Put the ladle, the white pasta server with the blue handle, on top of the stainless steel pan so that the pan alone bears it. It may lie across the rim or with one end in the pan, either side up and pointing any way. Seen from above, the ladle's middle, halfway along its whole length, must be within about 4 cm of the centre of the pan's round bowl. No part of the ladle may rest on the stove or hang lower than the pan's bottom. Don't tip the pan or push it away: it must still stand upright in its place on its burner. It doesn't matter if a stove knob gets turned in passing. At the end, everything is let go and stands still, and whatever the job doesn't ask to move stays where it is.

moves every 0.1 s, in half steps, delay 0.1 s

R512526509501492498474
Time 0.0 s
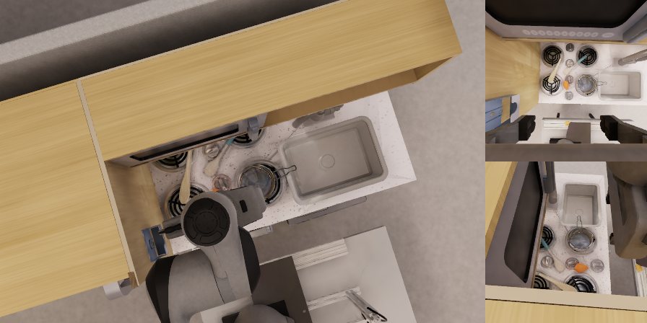C586 R492757242500600502595499532078e527672131

R524552516499482497474
R523554518499486497488
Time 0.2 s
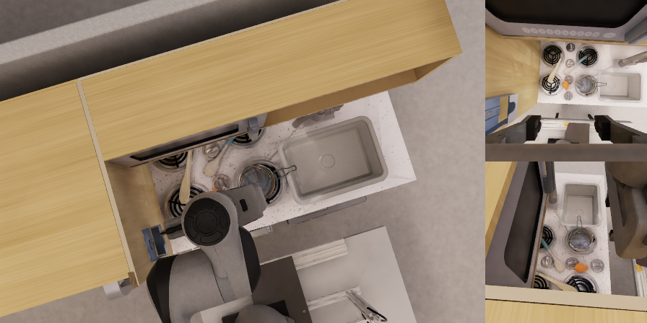C586 R493759242501600502593499536053e527672132

R519552516499478497510
R516552513501466496500
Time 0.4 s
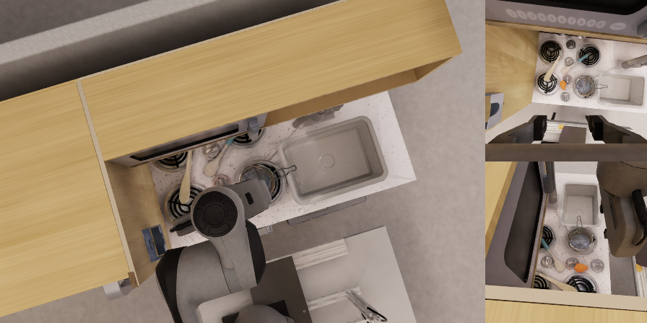C586 R496765244502600501591498541051e526670137

R517564511500462496500
R513560511500462496500
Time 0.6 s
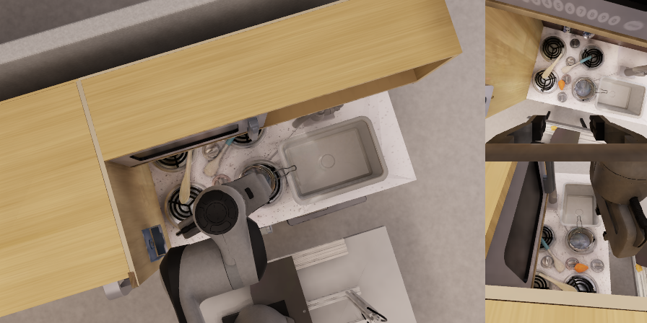C586 R497771245503600502585497553053e526669140

R503546508500462494500
R504544506500462494500
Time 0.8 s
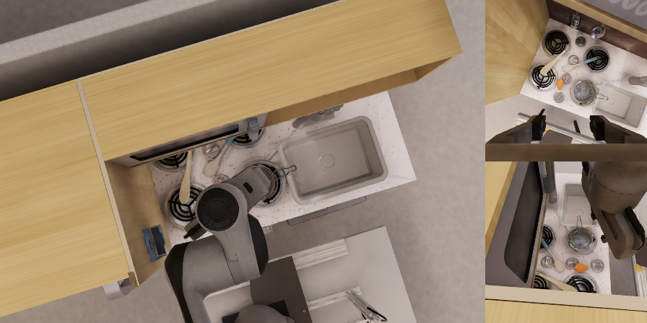C586 R498777246505600502576495565053e525667145

R503546503500462496500
R502544505500462496500
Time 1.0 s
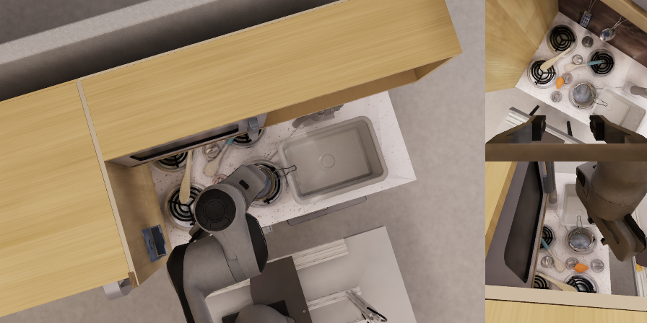C586 R499781246507600503566494575053e524667149

R500540504500462496500
R499540504500464494500
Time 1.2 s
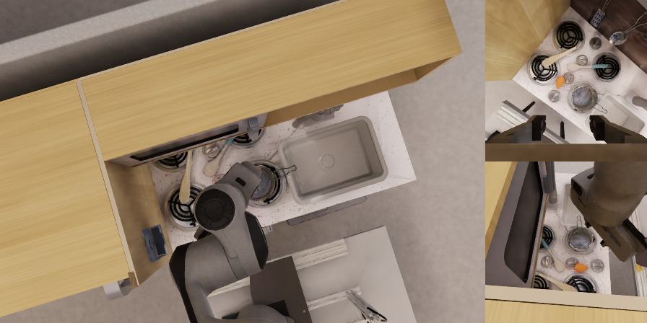C586 R499785246508600503555493583053e523666153

R499538504500464496500
R499538504500462496500
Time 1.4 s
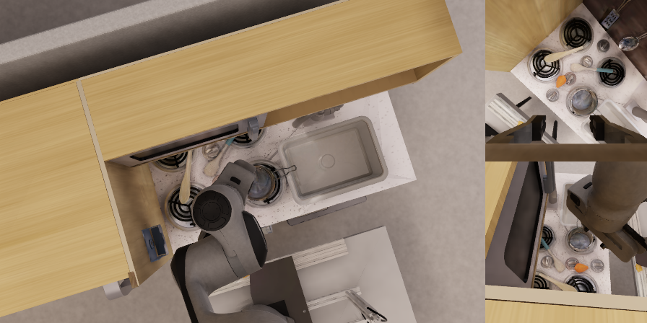C586 R498789247509599504543492590053e522666157

R499536504500462496500
R496536505500462494500
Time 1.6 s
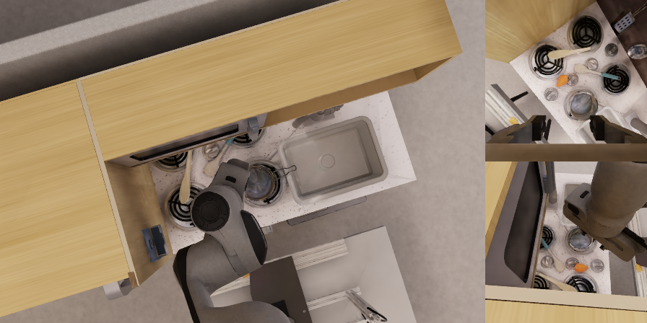C586 R498793247510599506529492595053e521665161

R493536506500462494500
R493534506500462496500
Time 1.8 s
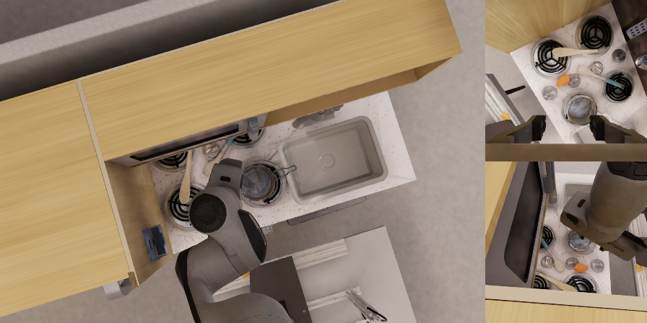C586 R498797247512599507515491598053e519665165

R493532506498462495500
R495532507498462493500
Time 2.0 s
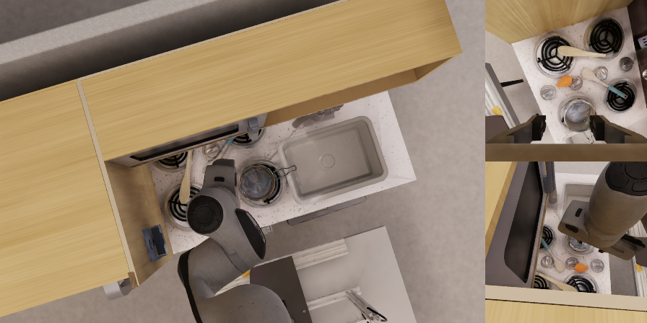C586 R497800247512599508501491600053e518666170

R492534510500462494500
R492534510500462496500
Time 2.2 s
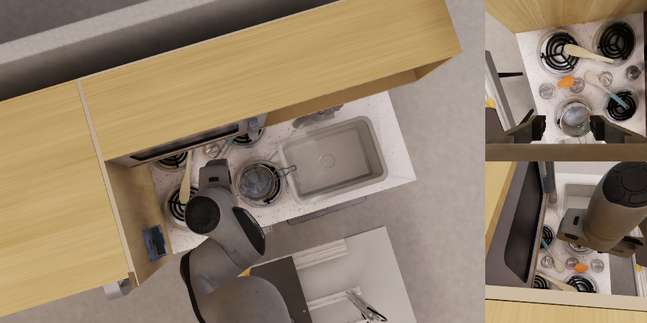C586 R496803248514599510486492599053e516666174

R492534510500464496500
R491532512500464494500
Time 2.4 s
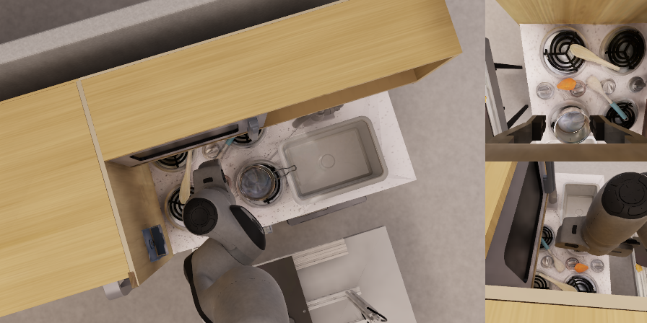C586 R495807248514598511473493596053e514667179

R490532515500462494500
R489532517500462496500
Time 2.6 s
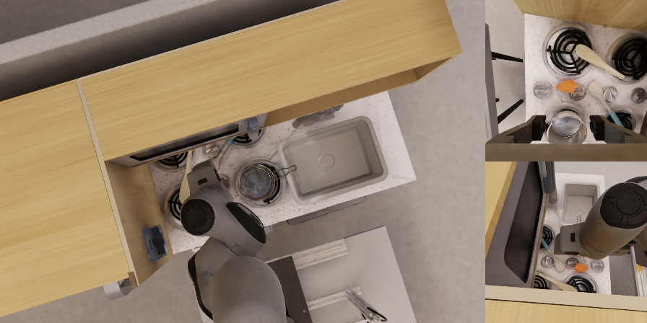C586 R494810249514598513460494591053e513668184

R488532521500462496500
R488534519500462496500
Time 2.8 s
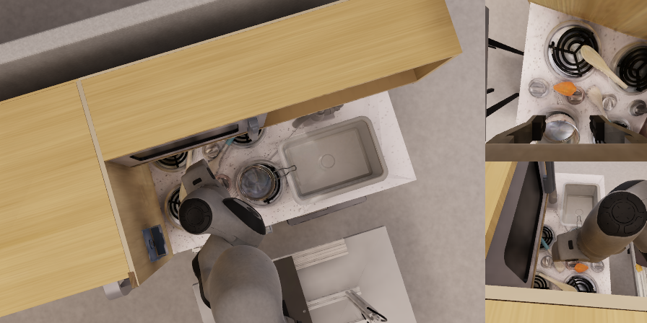C586 R493813251514598515447495585053e511670189

R485534527500462494500
R483534532500462494500
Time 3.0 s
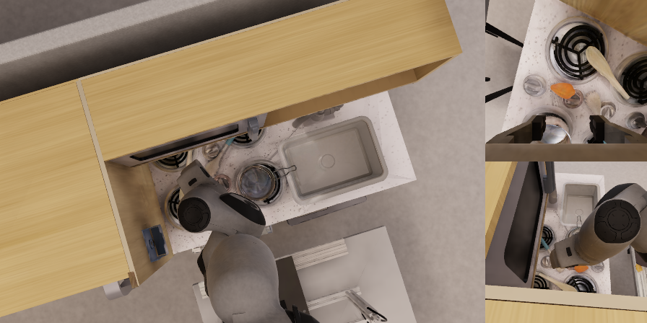C586 R491816253513598516435496576053e509672194

R480534541500466496500
R481530542499474497500
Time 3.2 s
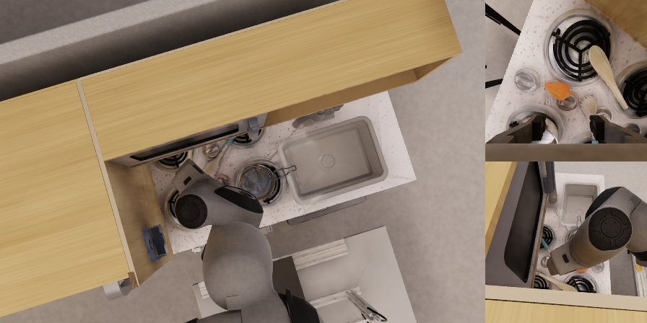C586 R489819256513597518426498567053e507675199

R485524537501478498500
R491514522501486498500
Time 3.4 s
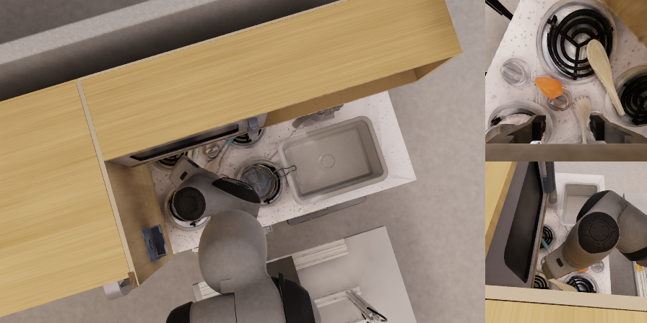C586 R488822260512597519420499560053e505678203

R493510519501494498500
R494508521500496500500
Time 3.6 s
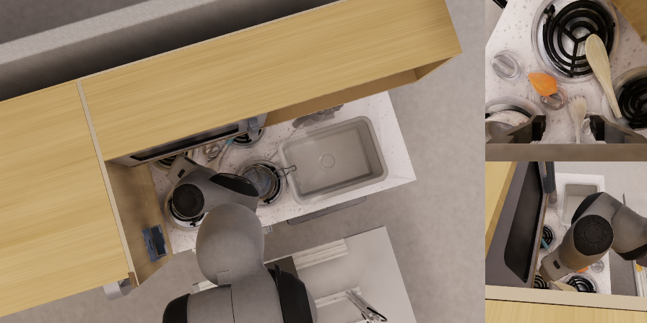C586 R487823262512597520417499556053e504679206

R493508523
R495510517498498499500
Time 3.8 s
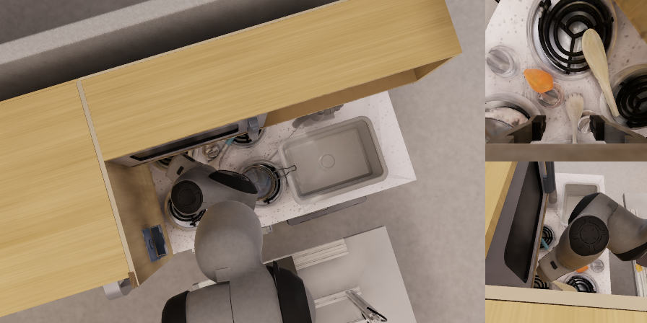C586 R486824265512597520417499555053e504680207

R497506514
R494506515500498500500
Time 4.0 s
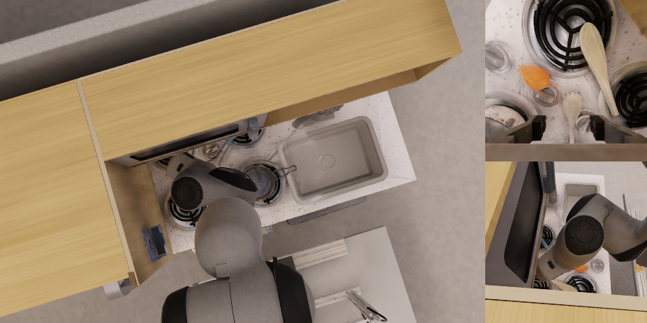C586 R486825266512597520416499555053e504681208

R494506515500496500500
R497508514
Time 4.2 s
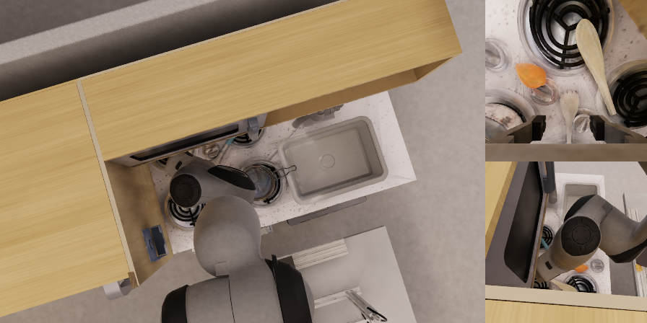C586 R485825268512597520416499554053e504681209

R497506507
hold
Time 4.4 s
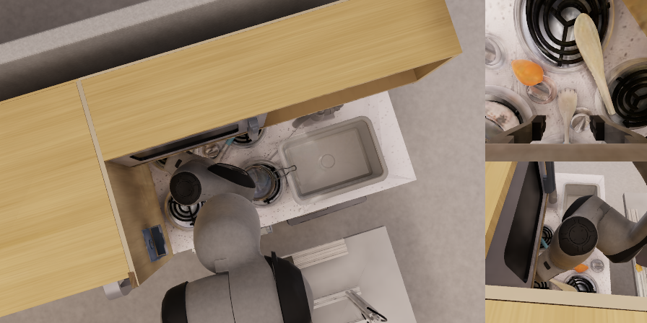C586 R485825269512597520415499553053e503682209

hold
hold
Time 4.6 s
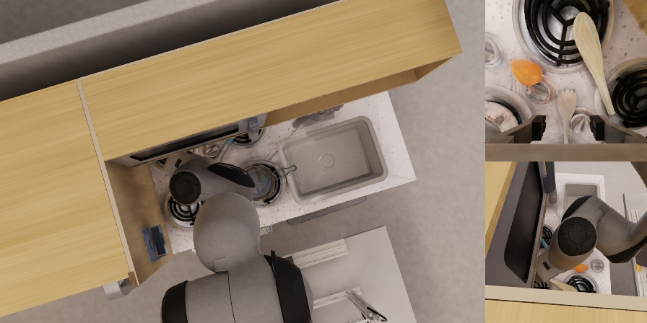C586 R485826269512597520415499553053e503682210

hold
R502514501496498499491
R503526503494498498491
R502522505
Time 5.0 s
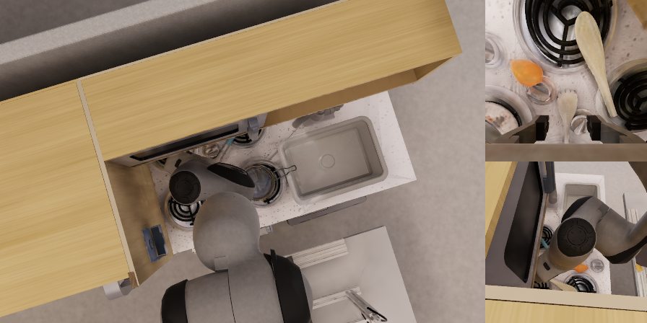C586 R485827269513597519415501553042e503683211

R500518504496498499506
R500514500
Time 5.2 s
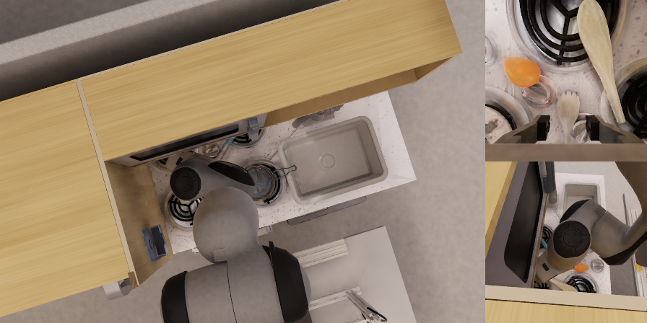C586 R485830269513598518415502552043e503685213

R500520500496498499500
R499514502
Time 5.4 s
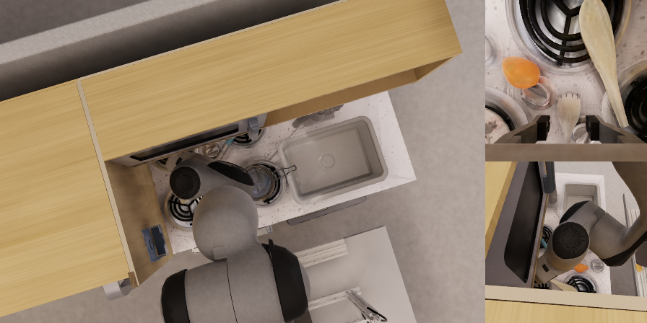C586 R485831269513598516414503552043e503686214

R499508502
R502510501498500499500
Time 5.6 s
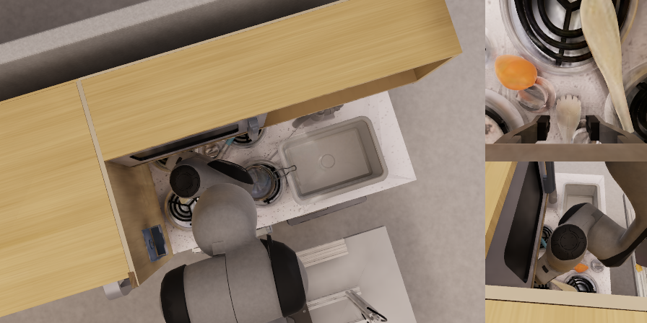C586 R485832269514598516414504551043e502687215

R502516501
R501516503496500499500
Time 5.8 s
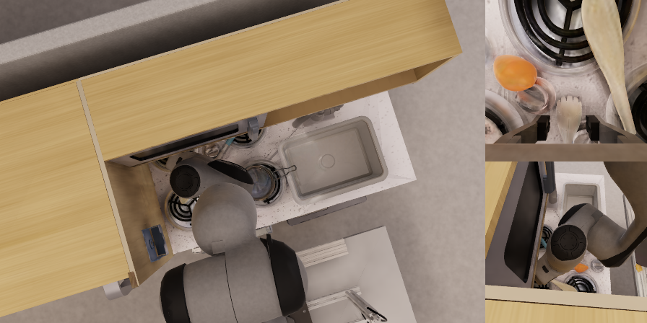C586 R485834269514598515414504551043e502687216

R499510502
R500504500498500499460
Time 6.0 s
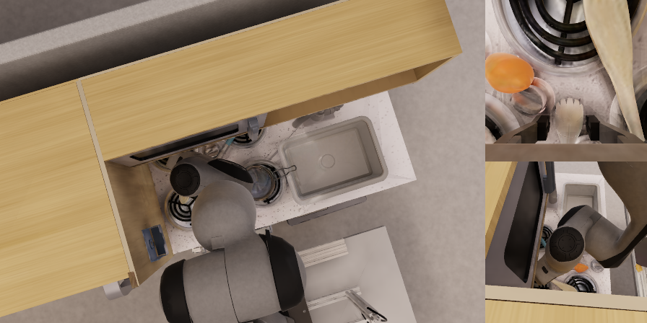C586 R485835269514598514414505551043e502688217

R500502500500500500460
R500500500500500500467
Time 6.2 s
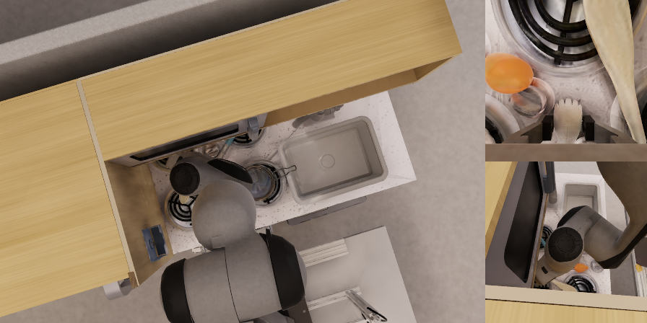C586 R485835269514598514414505551033e502689217

R500500500500500500467
R500500500500500500467
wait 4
R497486501506500502490
R496472500509500504490
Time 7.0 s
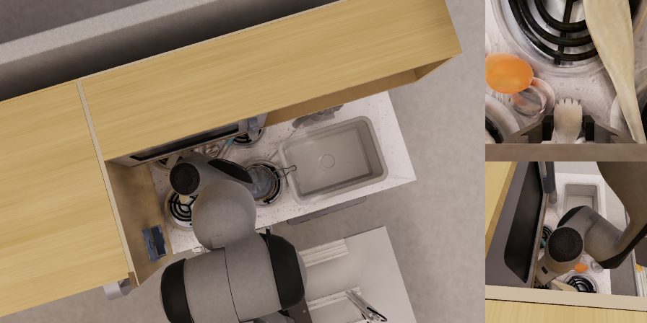C586 R485835269514598514414505551033e502688217

R497450490511500504490
R499438480509498504490
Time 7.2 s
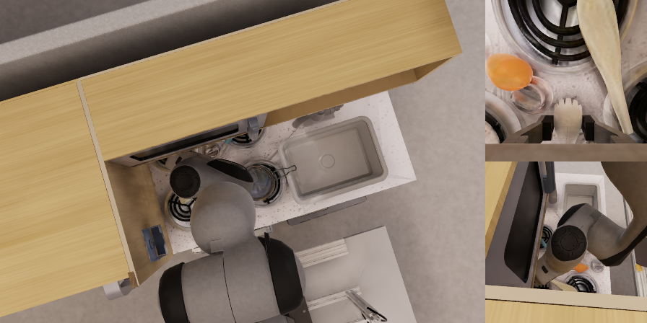C586 R485832269513598518414502551033e502686214

R514438454499496504490
R529446432490494503490
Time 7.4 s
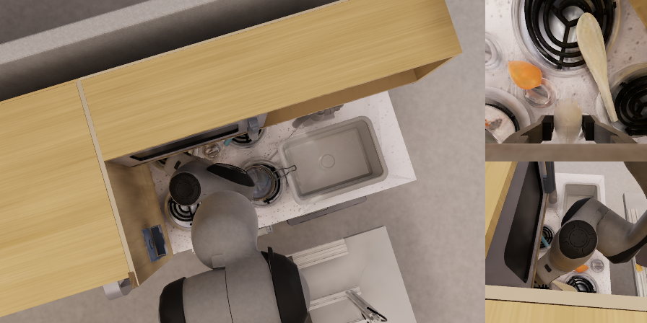C586 R484826267511597520414500551033e503682209

R546470426485496501490
R547484439489496500490
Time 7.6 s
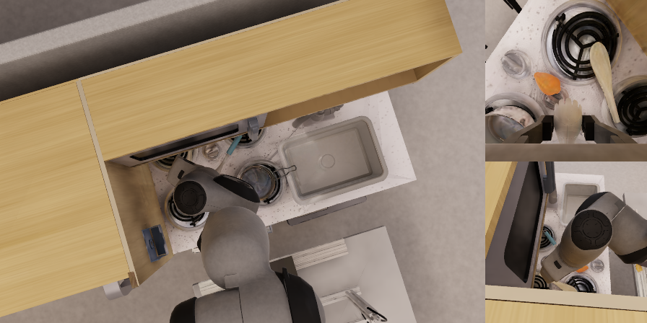C586 R488821259510598516413501549033e508677203

R538498452491496501490
R536500458495498502490
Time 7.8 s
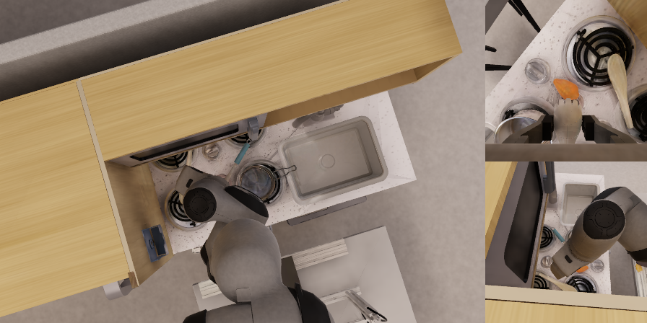C586 R493821254510599512412503548033e511675200

R536498467497500501490
R535500471498498499490
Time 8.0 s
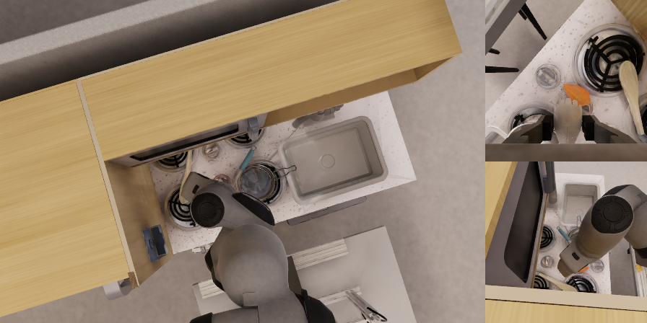C586 R496821250510599510412504547033e512674198

R527500476
R520500482
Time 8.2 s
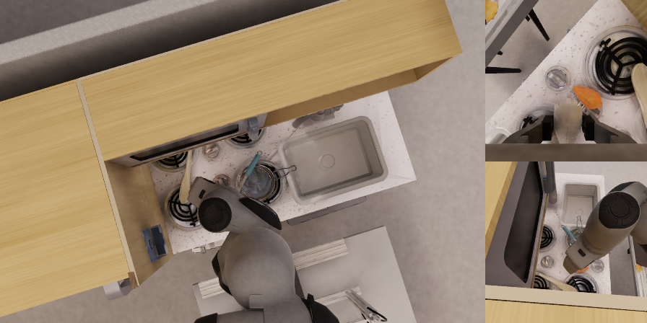C586 R500821247510599509412505547033e514673197

R516500487
R513500490500500500490
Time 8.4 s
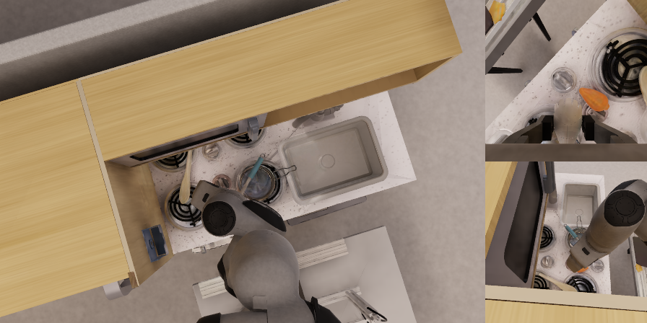C586 R502821245510599509412505547033e514673197

R511500489
R513498490
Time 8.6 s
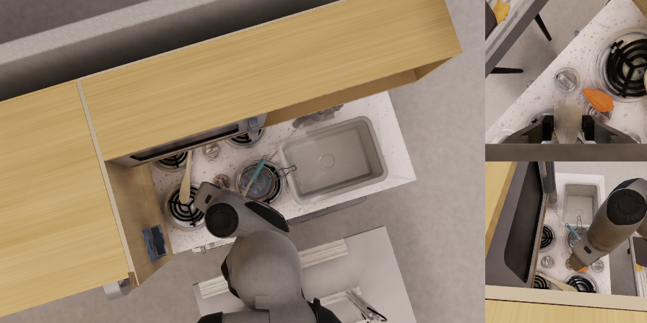C586 R503821244510599509412505547033e515673197

R514498491
R512498492
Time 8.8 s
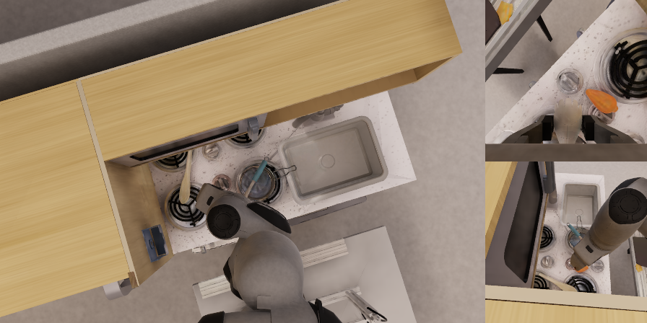C586 R504821244510599509412505547033e515673197

R507498492
R503498497
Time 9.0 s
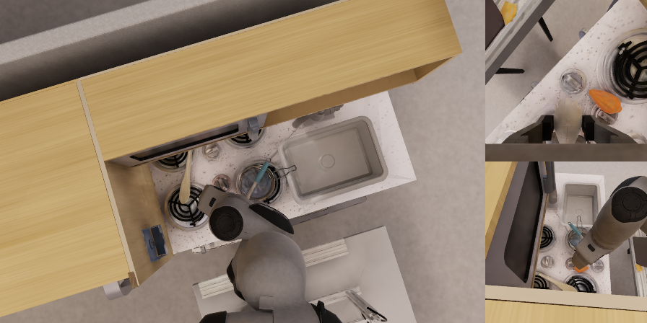C586 R505822243510599509412505547033e516673197

hold
hold
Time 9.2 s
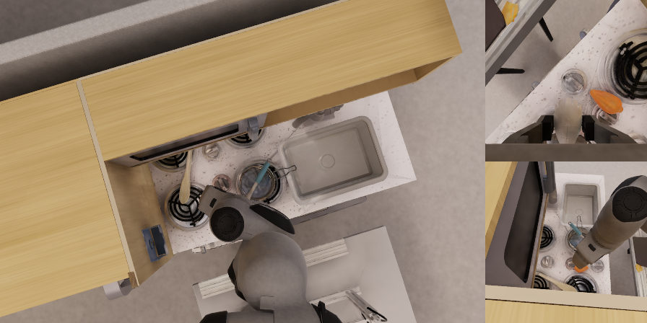C586 R506822243510599509412505547033e516673197

hold
R501506498
R503512499
R502514501
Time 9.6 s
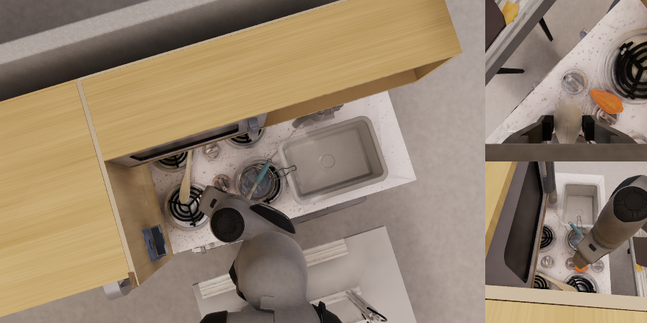C586 R506822242510599509412505547033e516673197

R499516504
R497514501
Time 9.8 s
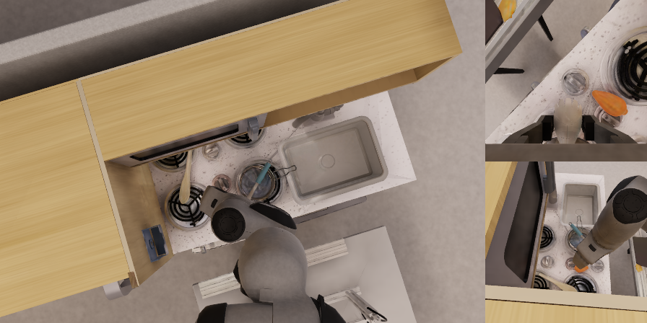C586 R506823242510599509412505547033e515674199

R498512499
R501510503
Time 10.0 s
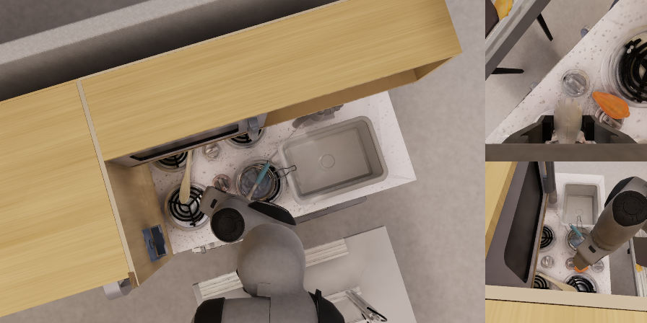C586 R506825242510599509412505547033e514675201

R499508502
R500506500497500501515
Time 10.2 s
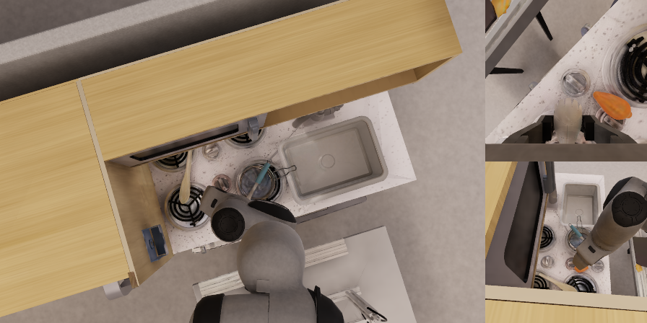C586 R506825242510599509412505547033e514676202

R497504501497500501515
R500500500499500502515
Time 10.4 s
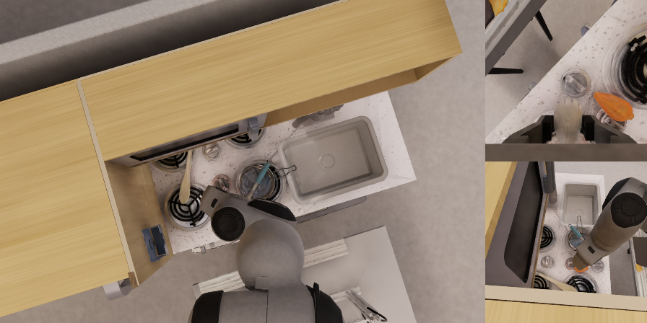C586 R506826243510599509412505547038e514676203

R500500500500500500505
hold
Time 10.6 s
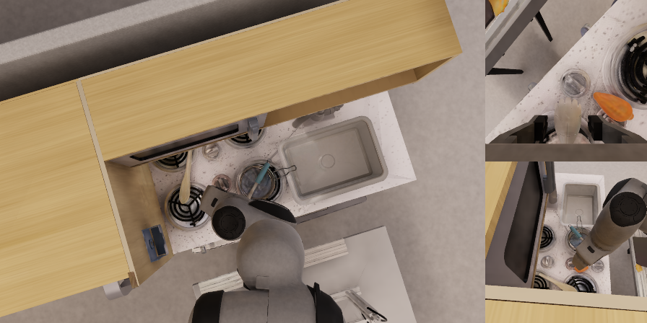C586 R506826242510599508412505547049e514676203

hold
hold
